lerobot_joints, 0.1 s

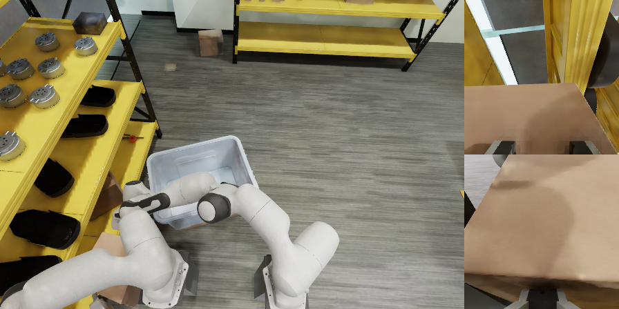R joints 47 85 41 -59 -5 121 -66, 129 450 339, -65 6 -75, 10 99 -1, 0. L joints 124 71 19 -124 -89 72 154, -125 548 316, 72 70 -1, 8 -7 99, 39. Camera -164 -13 1559, 55 1 -84, 5 -100 2
{"right_j1.pos": 46.9, "right_j2.pos": 85.3, "right_j3.pos": 41.0, "right_j4.pos": -59.3, "right_j5.pos": -5.2, "right_j6.pos": 121.4, "right_j7.pos": -65.8, "right_grip.pos": 0, "left_j1.pos": 124.4, "left_j2.pos": 71.1, "left_j3.pos": 18.7, "left_j4.pos": -123.7, "left_j5.pos": -89.5, "left_j6.pos": 72.5, "left_j7.pos": 154.2, "left_grip.pos": 50}

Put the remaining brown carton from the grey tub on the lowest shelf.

{"right_j1.pos": 52.3, "right_j2.pos": 89.1, "right_j3.pos": 41.0, "right_j4.pos": -52.5, "right_j5.pos": -4.2, "right_j6.pos": 127.3, "right_j7.pos": -61.3, "right_grip.pos": 1, "left_j1.pos": 124.0, "left_j2.pos": 83.7, "left_j3.pos": 10.4, "left_j4.pos": -105.3, "left_j5.pos": -86.9, "left_j6.pos": 70.9, "left_j7.pos": 152.4, "left_grip.pos": 54}
